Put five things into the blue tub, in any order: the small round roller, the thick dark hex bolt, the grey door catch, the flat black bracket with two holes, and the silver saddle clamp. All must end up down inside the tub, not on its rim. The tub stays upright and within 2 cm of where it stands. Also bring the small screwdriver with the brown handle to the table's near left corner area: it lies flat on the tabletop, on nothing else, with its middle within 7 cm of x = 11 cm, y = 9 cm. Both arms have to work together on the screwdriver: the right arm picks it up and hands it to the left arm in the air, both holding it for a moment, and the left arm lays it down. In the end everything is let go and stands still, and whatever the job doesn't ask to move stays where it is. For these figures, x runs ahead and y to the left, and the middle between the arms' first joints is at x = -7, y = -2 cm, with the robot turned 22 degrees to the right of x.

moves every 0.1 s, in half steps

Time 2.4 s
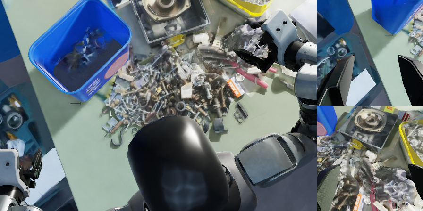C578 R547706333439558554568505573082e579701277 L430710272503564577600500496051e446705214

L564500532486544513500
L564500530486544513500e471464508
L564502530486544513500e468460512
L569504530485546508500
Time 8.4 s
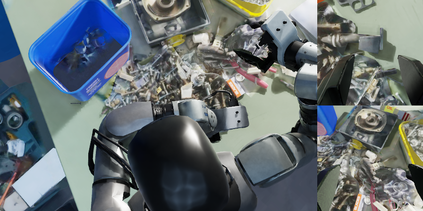C578 R547706333439558554568505573082e579701277 L533746289533594505514501401051e480689280

L500512506
L500514506
L500516506
L499512504
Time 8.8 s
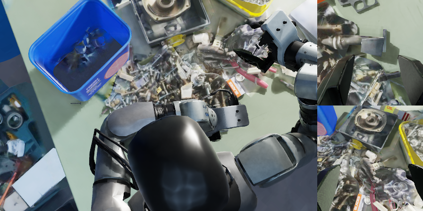C578 R547706333439558554568505573082e579701277 L534747289533594506514501401051e481690280

L499512502
L501514502
L501516502
L501514502
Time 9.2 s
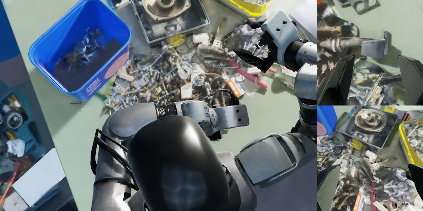C578 R547706333439558554568505573082e579701277 L534749290533594506514501401051e482690280

L499514502
L501514502
L501516502
L499514502
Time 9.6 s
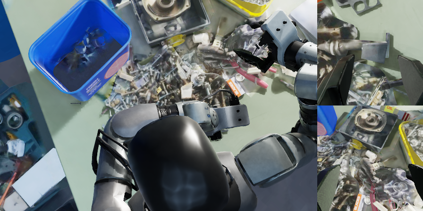C578 R547706333439558554568505573082e579701277 L535751290533594506514501401051e483691279

L500514500
L500514500
L502516501
L500514500
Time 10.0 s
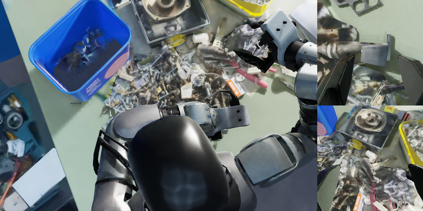C578 R547706333439558554568505573082e579701277 L535753290533594506514501401051e483692279

L500514500
L498516499
L498516501
L498514499
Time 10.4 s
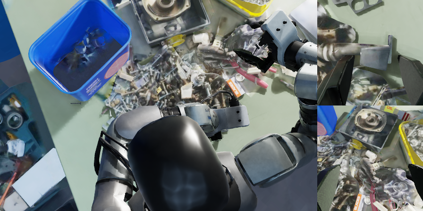C578 R547706333439558554568505573082e579701277 L535755290533594506515501401051e484693279

L500514500
L498516499
L500500500
L500500500500500500500
